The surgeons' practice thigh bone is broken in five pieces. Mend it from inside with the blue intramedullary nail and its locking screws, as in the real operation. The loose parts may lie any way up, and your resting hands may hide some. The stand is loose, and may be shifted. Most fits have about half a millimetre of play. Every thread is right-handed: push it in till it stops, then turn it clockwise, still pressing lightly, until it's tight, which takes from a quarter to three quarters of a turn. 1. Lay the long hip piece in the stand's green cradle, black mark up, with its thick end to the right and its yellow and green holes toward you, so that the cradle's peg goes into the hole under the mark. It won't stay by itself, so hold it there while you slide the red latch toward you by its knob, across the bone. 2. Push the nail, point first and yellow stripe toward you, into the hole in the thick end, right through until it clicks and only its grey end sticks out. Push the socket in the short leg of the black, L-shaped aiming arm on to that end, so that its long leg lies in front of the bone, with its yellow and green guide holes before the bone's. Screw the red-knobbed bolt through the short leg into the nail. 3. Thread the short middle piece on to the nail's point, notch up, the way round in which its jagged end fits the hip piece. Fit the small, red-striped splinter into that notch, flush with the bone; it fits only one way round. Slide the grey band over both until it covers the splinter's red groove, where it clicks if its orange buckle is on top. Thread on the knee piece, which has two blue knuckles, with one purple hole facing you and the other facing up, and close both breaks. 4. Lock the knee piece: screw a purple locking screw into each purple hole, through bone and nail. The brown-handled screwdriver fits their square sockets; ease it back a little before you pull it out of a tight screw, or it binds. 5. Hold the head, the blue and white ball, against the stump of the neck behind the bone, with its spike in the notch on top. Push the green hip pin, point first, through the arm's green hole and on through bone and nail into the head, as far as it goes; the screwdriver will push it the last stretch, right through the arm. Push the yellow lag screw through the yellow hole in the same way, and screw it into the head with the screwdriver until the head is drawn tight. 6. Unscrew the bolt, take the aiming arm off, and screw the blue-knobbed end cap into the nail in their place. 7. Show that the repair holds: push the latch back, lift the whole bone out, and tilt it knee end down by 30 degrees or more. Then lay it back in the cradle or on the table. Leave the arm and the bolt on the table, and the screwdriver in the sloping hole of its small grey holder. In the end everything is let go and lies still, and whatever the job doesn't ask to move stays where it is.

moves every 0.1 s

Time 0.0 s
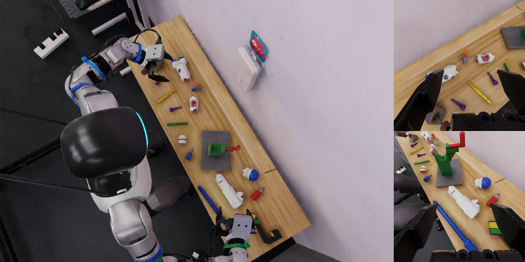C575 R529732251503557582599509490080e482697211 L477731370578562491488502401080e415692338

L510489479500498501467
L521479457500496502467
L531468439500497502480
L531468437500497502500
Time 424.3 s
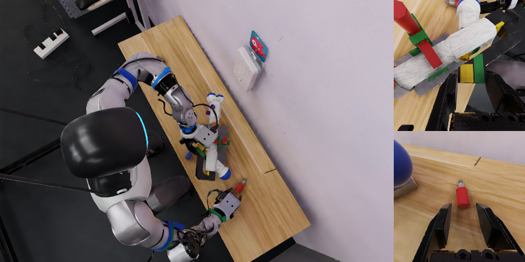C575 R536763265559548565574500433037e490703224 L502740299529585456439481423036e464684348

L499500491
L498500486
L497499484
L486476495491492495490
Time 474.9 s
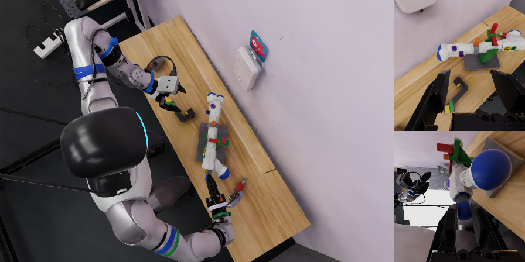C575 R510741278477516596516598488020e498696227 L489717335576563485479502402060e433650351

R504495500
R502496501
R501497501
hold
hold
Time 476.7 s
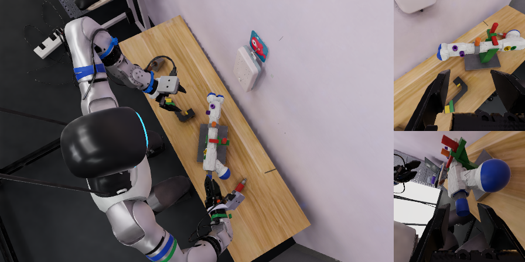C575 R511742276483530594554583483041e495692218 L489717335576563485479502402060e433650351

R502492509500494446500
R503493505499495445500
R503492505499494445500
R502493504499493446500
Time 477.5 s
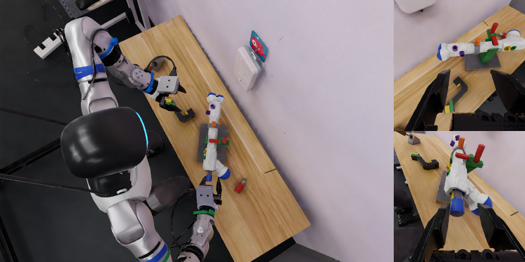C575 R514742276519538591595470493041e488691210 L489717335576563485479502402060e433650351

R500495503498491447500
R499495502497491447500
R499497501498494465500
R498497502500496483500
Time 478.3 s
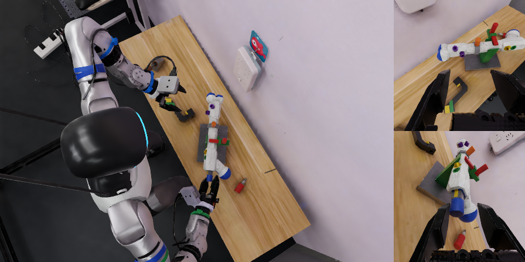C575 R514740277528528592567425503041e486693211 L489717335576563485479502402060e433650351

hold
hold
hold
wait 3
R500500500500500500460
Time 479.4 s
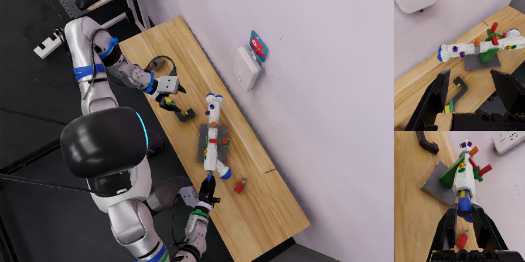C575 R513741277526530592567426505020e486693211 L489717335576563485479502402060e433650351

R503496501502501499482
R502495502503501514490
R502495503504501530490
R500496503505500542490
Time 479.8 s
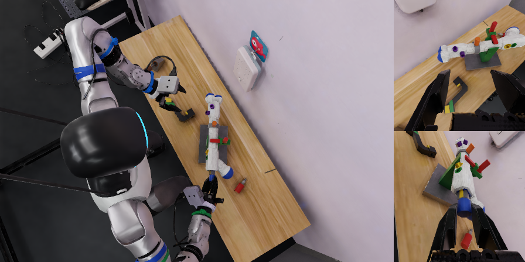C575 R515741277523533592580440501020e488692211 L489717335576563485479502402060e433650351

R497498503505500545490
R494499503506499546490
R494497505507499546490
R494497504507499546490
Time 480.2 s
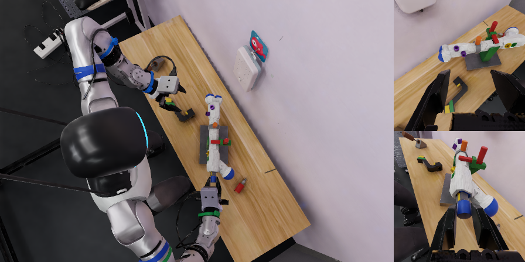C575 R515742276507537593599488497020e490692213 L489717335576563485479502402060e433650351

R493498505506499547490
R493499504506499547490
R493499504506499547490
R493499504506499547490
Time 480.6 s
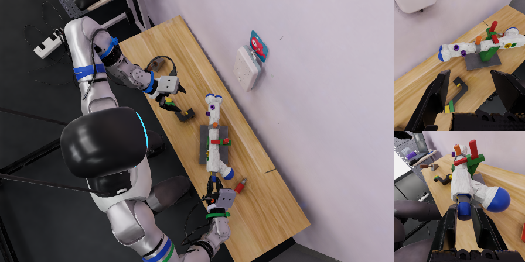C575 R515741277492531595592539495019e493693216 L489717335576563485479502402060e433650351

R492499504506499548490
R491499503506498548490
R490498503507498549483
R490499502506499550484
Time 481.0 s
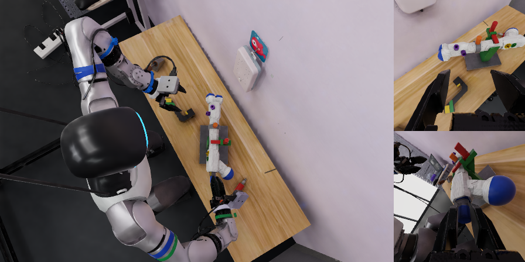C575 R516741277482518597561579497009e496696224 L489717335576563485479502402060e433650351

R490499500505499550485
R487500498504497535500
R491500495502499519500
R492500494502498508500
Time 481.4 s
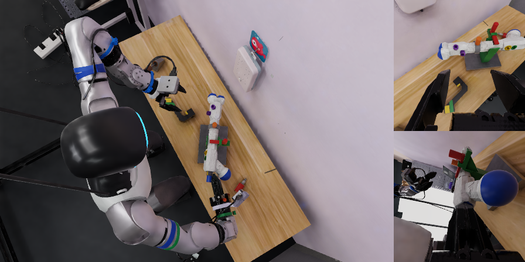C575 R514740279478507597532595500000e498700233 L489717335576563485479502402060e433650351

R492500496501498505500
R492500497501497505500
R492501496501497505500
R492501497501497504500
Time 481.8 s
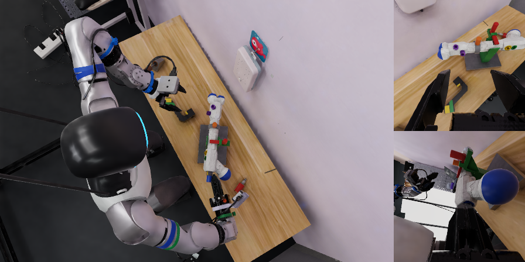C575 R514740278478505597529596501000e498700233 L489717335576563485479502402060e433650351

R494502499501498503500
R495502499
R496502500
R498502500
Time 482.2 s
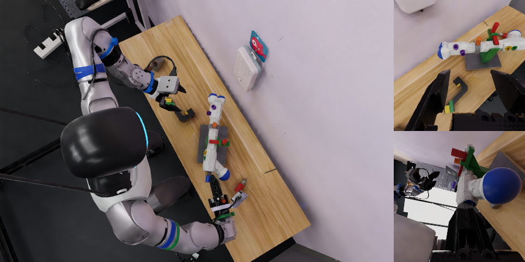C575 R513739278477504597528596503000e497700233 L489717335576563485479502402060e433650351

R499502500
R499502500
hold
R499502500
hold
R500500501500500500516
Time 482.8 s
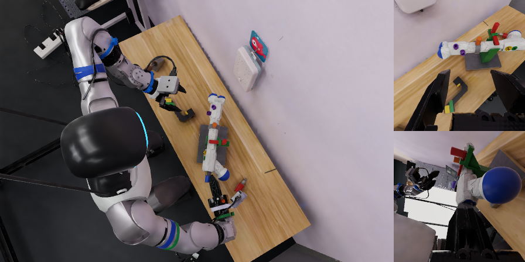C575 R512740278476504597528596502002e497700233 L489717335576563485479502402060e433650351

R500499501500500501516
R500499501500500501512
R501497501
R502497501
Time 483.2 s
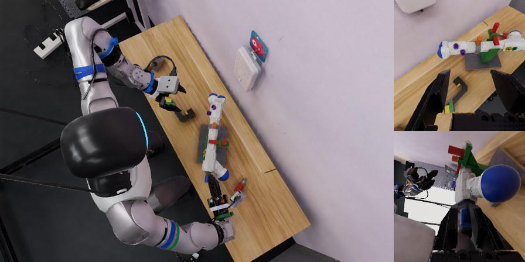C575 R512740278476505597526596501016e497700233 L489717335576563485479502402060e433650351

R502497501
R502497501
R502497501
R502497501
R502497501
R501498501
R501498500
R501498501
hold
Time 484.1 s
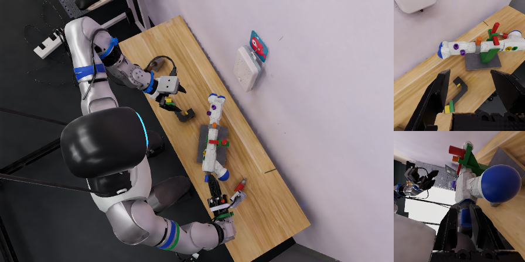C575 R512740278476505597526597501016e497700233 L489717335576563485479502402060e433650352

hold
hold
hold
R505495484499501497500
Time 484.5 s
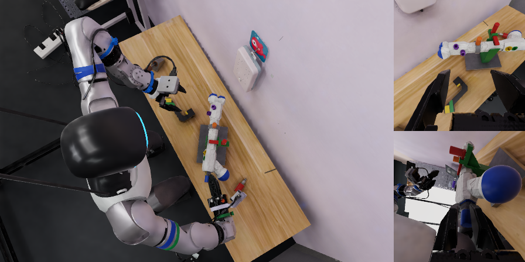C575 R512740278476505597526596502016e497699231 L489717335576563485479502402060e433650352

R508491468499501494500
R504473472497500478523
R501457483496500462523
R494445503499497453513
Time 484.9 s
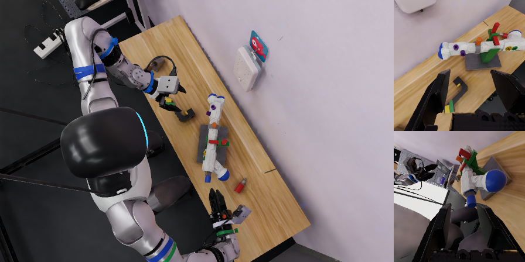C575 R513731266479519596552585495038e495687215 L489717335576563485479502402060e433650352

R495443513502496450500
R496455510500497449500
R497464506498498448500
R499476506499497448500
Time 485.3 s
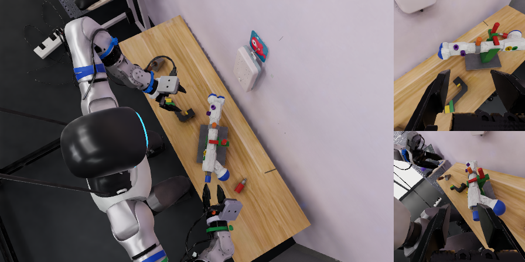C575 R512718268490531595590543495039e489673205 L489717335576563485479502402060e433650352

R500486503498497447500
R500503501498498448500
R500512500497498447500
R499525500498497448500
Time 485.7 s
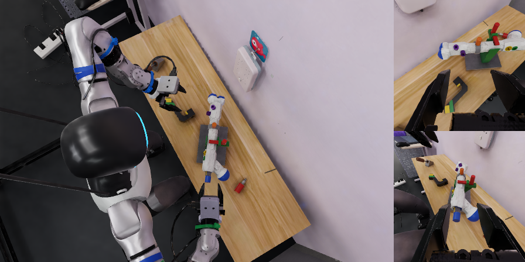C575 R511720269509535593599484496039e485673203 L489717335576563485479502402060e433650352

R498535498496497448500
R497544497496497448500
R498549495495498447500
R499534494495498465500
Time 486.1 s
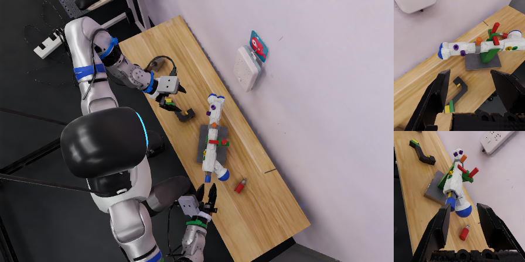C575 R510735270526528592574433499039e482687205 L489717335576563485479502402060e433650352

R500516493496498482500
R502502493497499494500
R501501495
R501500497
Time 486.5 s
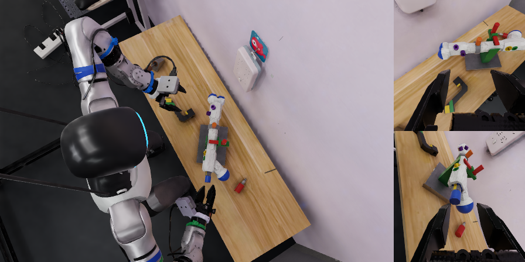C575 R511737269528528592567426502039e481689205 L489717335576563485479502402060e433650352

R501499496
R500500497
R500500498
hold
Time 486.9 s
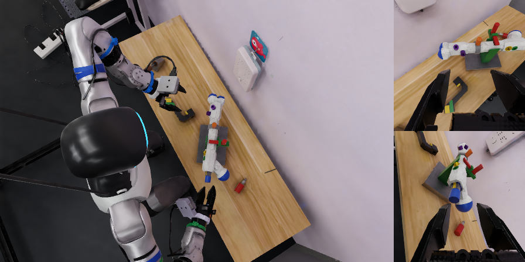C575 R511737268528528592567425502039e481690206 L489717335576563485479502402060e433650352

hold
R498505507502504488500
R497511514503507475500
R498510517502506477500
R504506513500503484500
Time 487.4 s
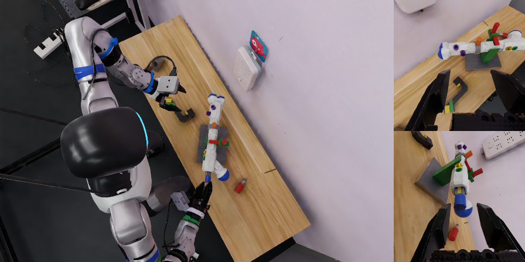C575 R510740272538518591550413496039e478695208 L489717335576563485479502402060e433650352

R506503510499501494500
R504503511
R502502508
R500502505
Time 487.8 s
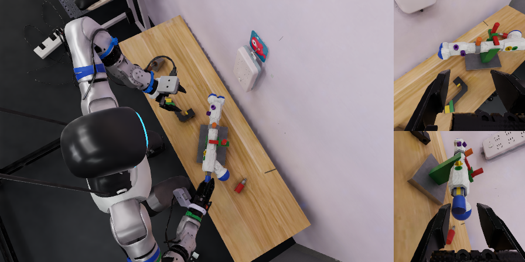C575 R512740275540517590546412496039e478697209 L489717335576563485479502402060e433650352

R499501503500500500461
R498501502501500500461
R498499503501500500476
R499497503502500500481
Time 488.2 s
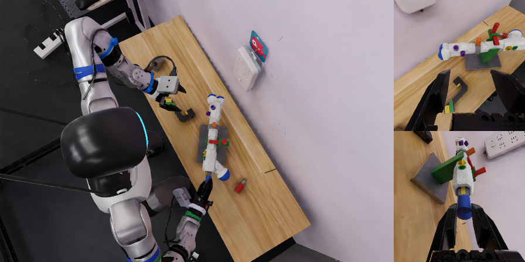C575 R511741275540519590547412498020e478698210 L489717335576563485479502402060e433650352

R499497503502500500481
R500497502502500500481
R500498502
R500498502
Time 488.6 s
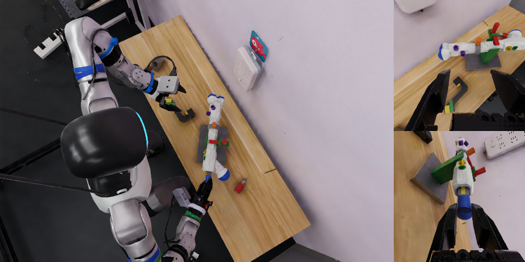C575 R511741275540518590547412497020e478698210 L489717335576563485479502402060e433650352

R500498502
R500498502
R500498502
R500498502
R500498502
R500498502
R500498502
R500499501
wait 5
R500499501500500500522
R500499501500500500522
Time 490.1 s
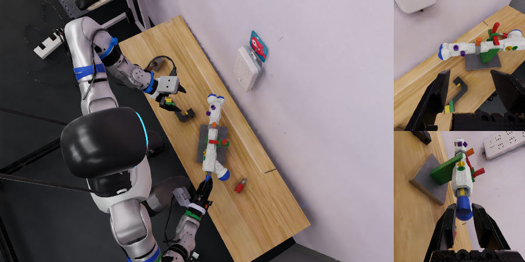C575 R511740276539515591547412495031e478698210 L489717335576563485479502402060e433650352

R500500500500500500517
R502509493495501500500
R501509492495501500500
R500507495496501500500
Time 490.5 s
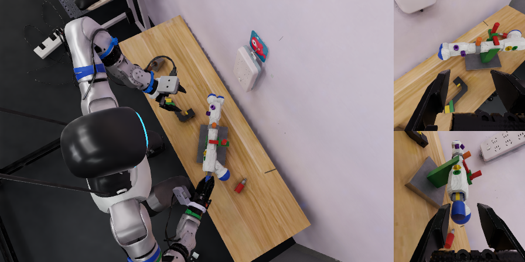C575 R511740276540515591546412495040e479698210 L489717335576563485479502402060e433650352

R500504496
R502501500501500512500
R503498504504499523500
R503497504505500520500
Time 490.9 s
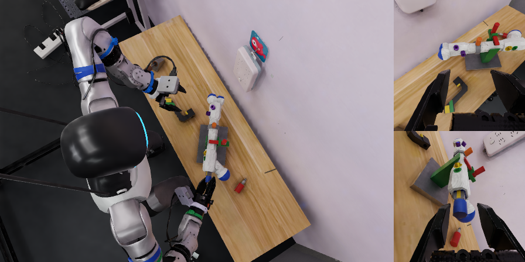C575 R512740276537520591558419494040e479697210 L489717335576563485479502402060e433650352

R501497502504500510500
R499500500501500503500
hold
hold
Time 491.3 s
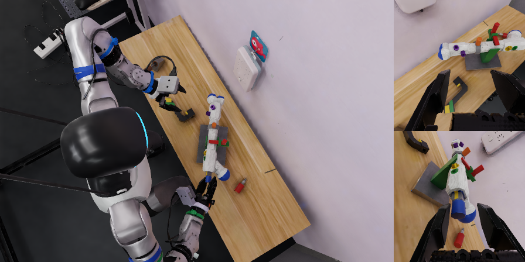C575 R512740276536521591563422493040e480697210 L489717335576563485479502402060e433650352

hold
hold
hold
hold
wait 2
